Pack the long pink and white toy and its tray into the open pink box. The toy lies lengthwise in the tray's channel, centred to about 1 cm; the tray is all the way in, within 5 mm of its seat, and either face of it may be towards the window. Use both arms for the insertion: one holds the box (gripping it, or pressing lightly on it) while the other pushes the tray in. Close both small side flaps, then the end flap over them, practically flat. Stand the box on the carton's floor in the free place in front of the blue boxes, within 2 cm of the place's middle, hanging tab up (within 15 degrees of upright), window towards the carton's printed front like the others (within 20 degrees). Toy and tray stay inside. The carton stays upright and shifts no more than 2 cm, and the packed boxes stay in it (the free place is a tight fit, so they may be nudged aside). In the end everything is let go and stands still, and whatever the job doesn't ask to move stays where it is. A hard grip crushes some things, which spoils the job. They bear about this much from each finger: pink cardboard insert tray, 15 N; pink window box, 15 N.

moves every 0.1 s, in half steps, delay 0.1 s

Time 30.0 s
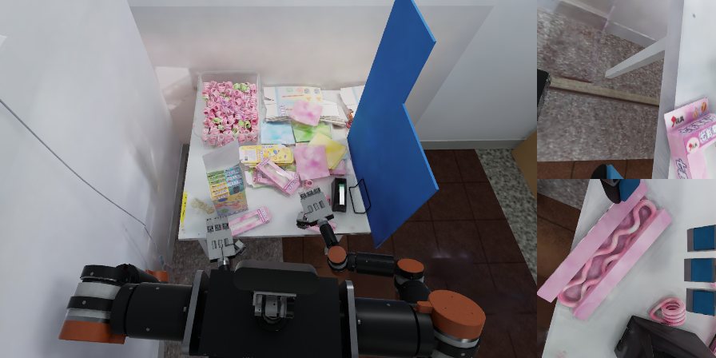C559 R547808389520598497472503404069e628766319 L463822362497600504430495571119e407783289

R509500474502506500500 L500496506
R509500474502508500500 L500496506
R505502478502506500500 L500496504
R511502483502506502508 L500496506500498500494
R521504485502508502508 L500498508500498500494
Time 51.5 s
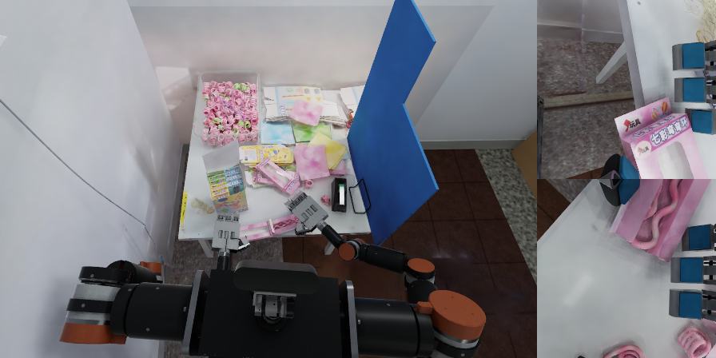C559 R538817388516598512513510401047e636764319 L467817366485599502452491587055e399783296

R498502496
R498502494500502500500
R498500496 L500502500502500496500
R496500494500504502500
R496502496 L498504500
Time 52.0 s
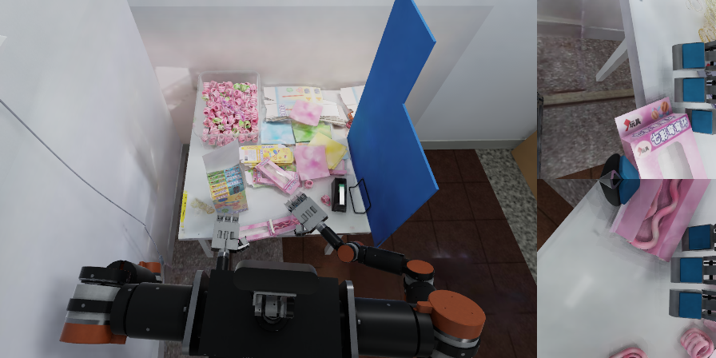C559 R538817387516598512511511401047e635765318 L467817366487599502452492587055e398783296

R496502494
R498500496500502500500 L500502500
R498502494 L500502500500500496500
R496502494498502500500 L500502500
R498502496498504500500 L500504500
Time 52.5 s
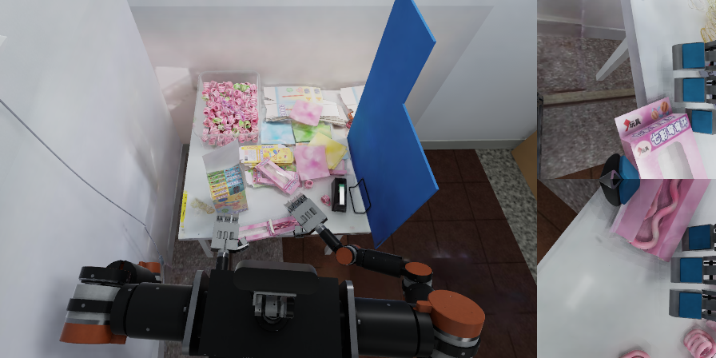C559 R537818386516598512509510401047e634766317 L467818366488599502452492587055e398783296

R496500496
R496500494
R498500494500502502500 L500502500502500496500
R498502496
R496502496500502500500 L498504500
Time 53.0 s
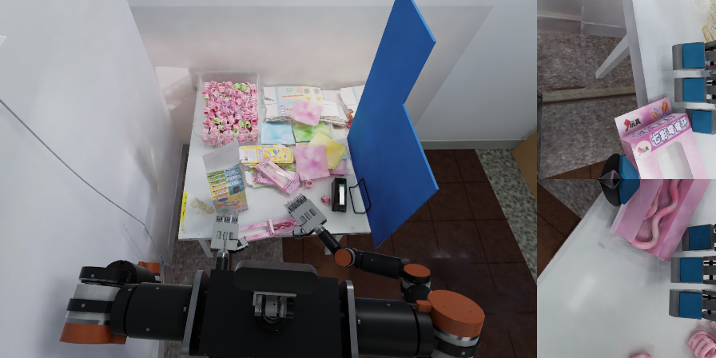C559 R536818384515598511506510401047e633768316 L467818366490599503452492587055e397783296

hold
hold
hold
hold
R490500494 L500500498
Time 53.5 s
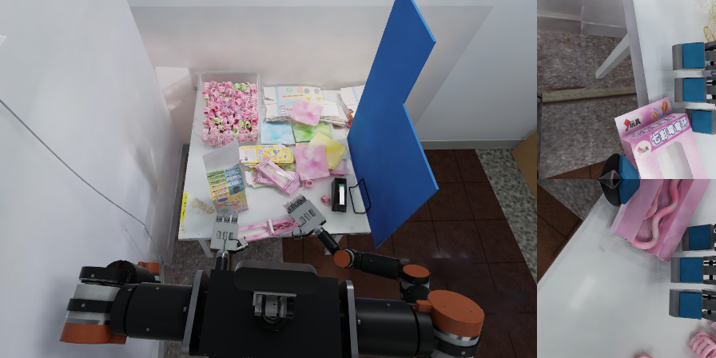C559 R536818384515598511506510401047e632768315 L467819366490599503452492587055e397783296

R478502491
R472502491500502502500
R476502491 L502500498500502500500
R476502491
R474500493
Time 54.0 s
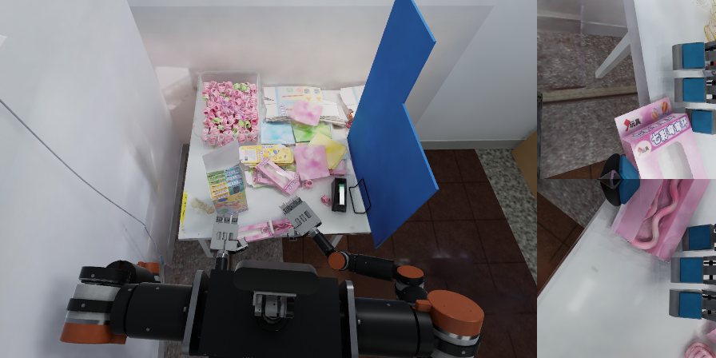C559 R530818382515598511505510401047e628769315 L467819365490599503452492587055e397783296

R476500493
R478500495
R480500495
R482500495
R484500495
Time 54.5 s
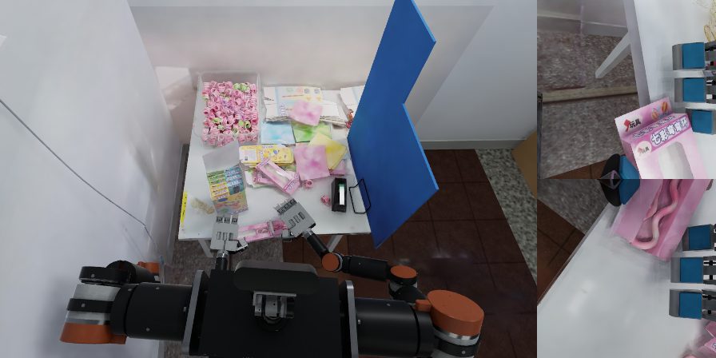C559 R525818381515598511505510401047e622770315 L467819365490599503452492588055e397783296

R484500497
R486502497
R488500497
R490500496
R492500498
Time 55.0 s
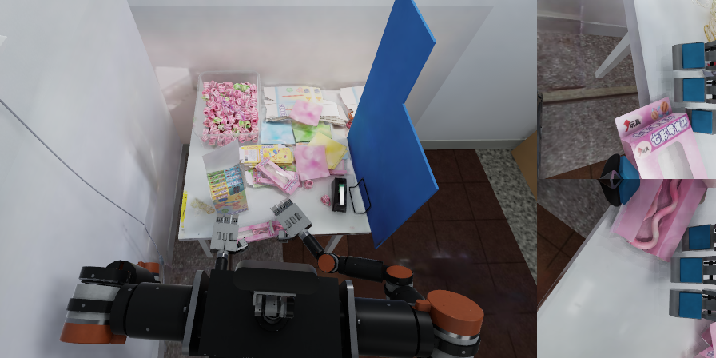C559 R521818380515598511505510401047e619770314 L467819365490599503452492588055e397783296

R492500498
R492500496
R492502496
R494502498
R494500498
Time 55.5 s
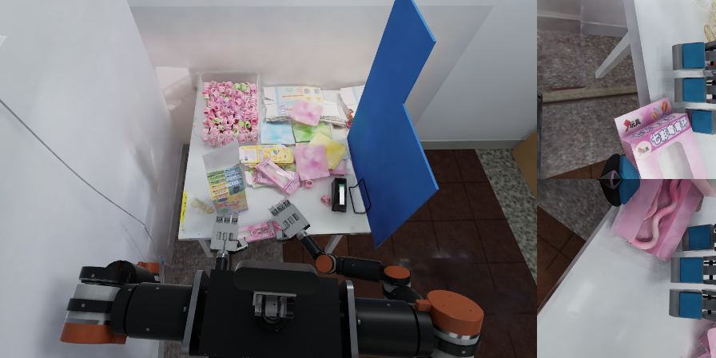C559 R519818379515598511505510401047e617770314 L467819365490599503452492588055e397783296

R494500498
R494500498
R496500498
R496500498
R496500500
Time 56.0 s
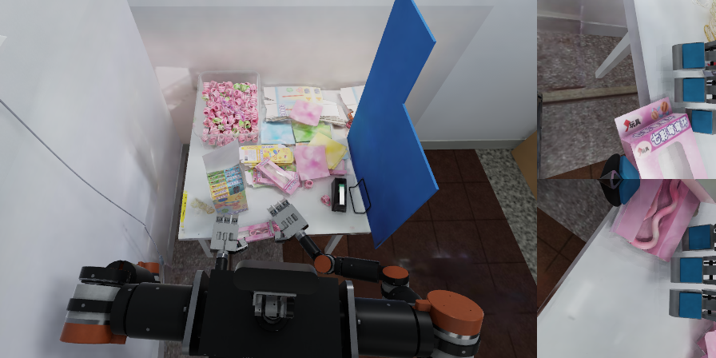C559 R518818379515598511505510401047e616770314 L467819365490599503452492588055e397783296

R496500500
R496502498
R494502498
R494500498
R496500498
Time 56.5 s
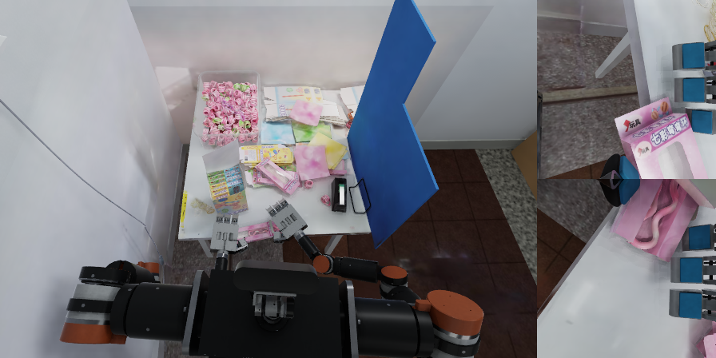C559 R516818379515598511505510401047e615770314 L467819365490599503452492588055e397783296

R496500498
hold
hold
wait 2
R500500498500500498523
R502500494500500500523
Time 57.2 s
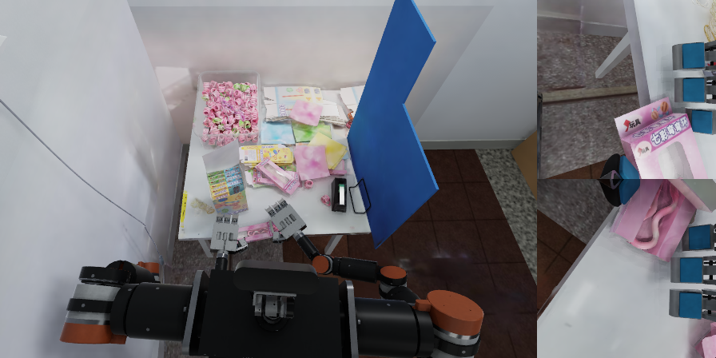C559 R516818379515598511505510401051e614771314 L467819365490599503452492588055e397783296

R502498492500500502530
R504500494500500498523
R512500497500502504511
R524500501502504510500
R532502503502504508500
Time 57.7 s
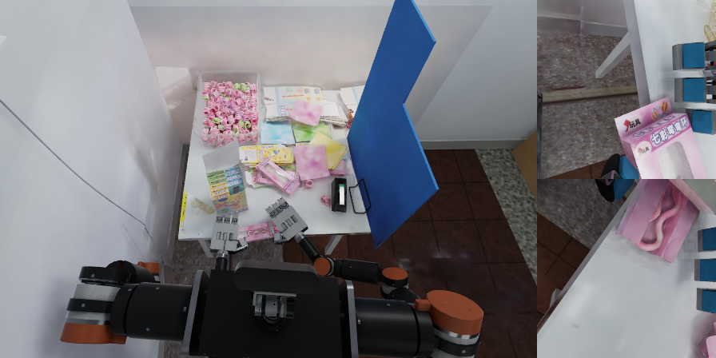C559 R517818377512599511504511401084e616771313 L467819365490599503452492588055e397783296

R530502503502504508500
R530502503502504510500
R518502501
R518502503500502504500
R524500503502504508500
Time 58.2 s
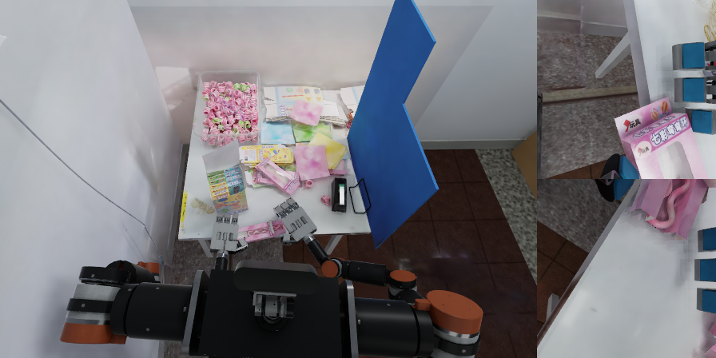C559 R524818378504599512500512401084e623772311 L467819365490599503452492588055e397783296

R530502505502504510500
R528502505502504510500
R526502505502504506500
R513502513500500504500
R503502526498498504500
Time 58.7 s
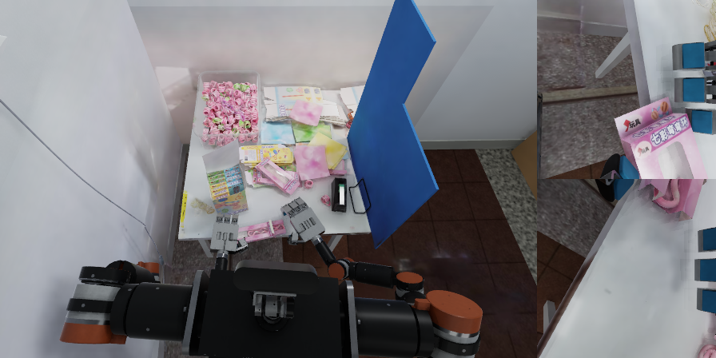C559 R530818379496599513496513401084e628772310 L467819365490599503452492588055e397783296

R501500530500500504500
R501500528500500504500
R499500518
R493500518500496502500
R485502521500494504500
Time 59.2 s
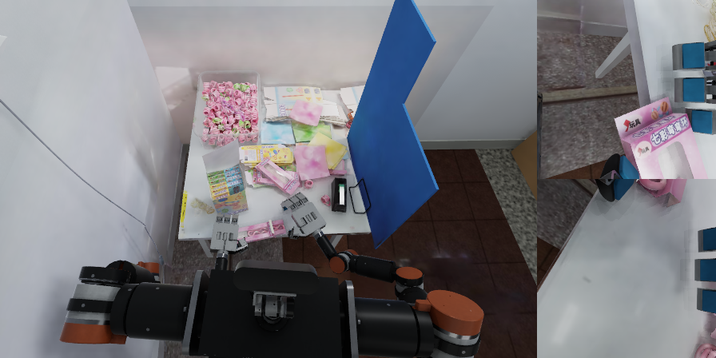C559 R530818385491599512496512401084e628770314 L467819365490599503452492588055e397783296

R485500523500494504500
R489500513
R486500505502496502500
R476500499500494504500
R476500499500492502500
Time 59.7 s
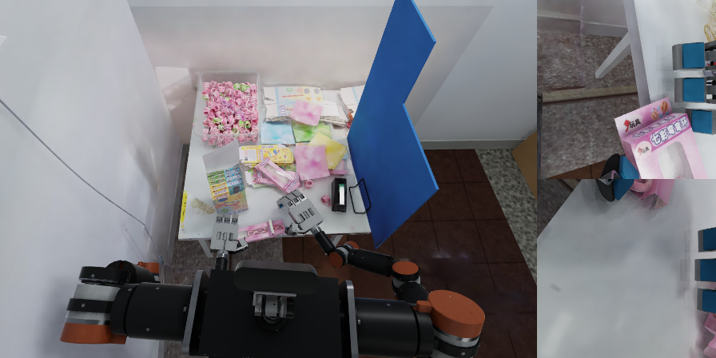C559 R524819388486598511502511401084e624767318 L467819365490599503452492588055e397783296

R478500499500492502500
R480500499
R484500499502496500500
R486500499
R486500499500496502500
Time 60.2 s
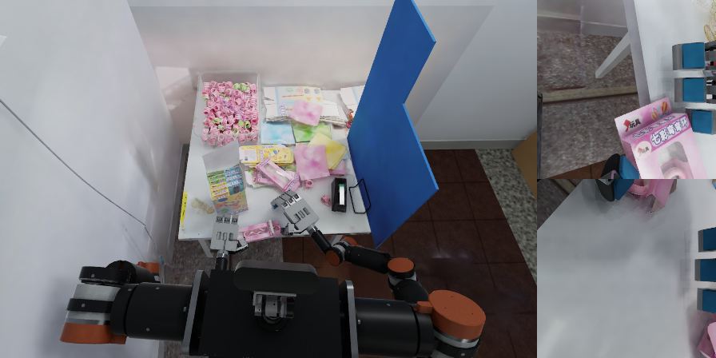C559 R520819388484598511506512401085e620766320 L467819365490599503452492588055e397783296

R486500497
R488500501502498500500
R488498499
R490498498500498500500
R492500498
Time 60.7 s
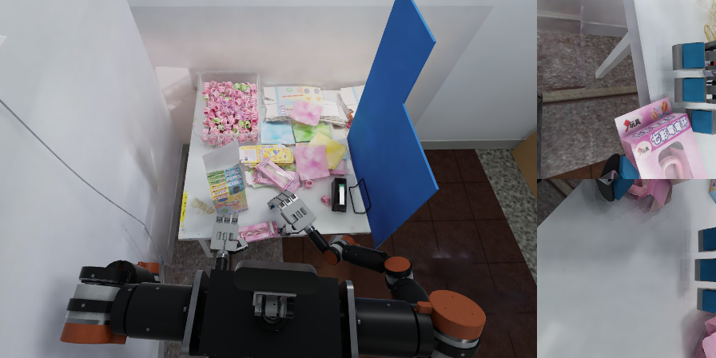C559 R516819387482598510509512401085e618765321 L467819365490599503452492588055e397783296

R494500500500498500500
R494500500
R494500500502498500500
R494500498
R494500498
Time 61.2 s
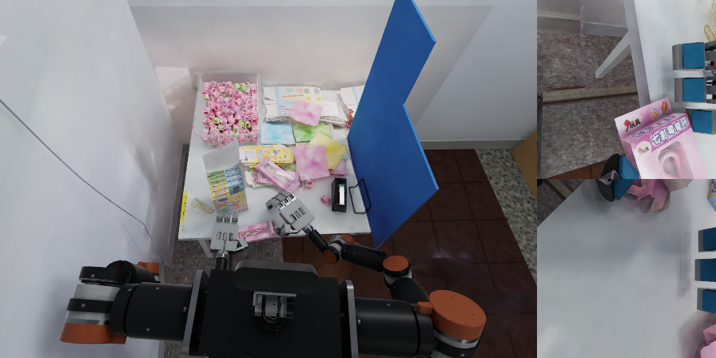C559 R515819387481598510511512401085e616765321 L467819365490599503452492588055e397783296

R494500498500498502500
R496500500
R496500502
R494500500
R496500498
